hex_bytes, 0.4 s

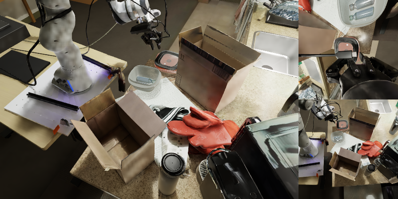R 42 701 995, 35 92 -18, -83 39 39, 40. Camera 845, 0 77 64, 100 0 0

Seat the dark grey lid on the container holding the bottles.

7958528C07F37FC8028A4
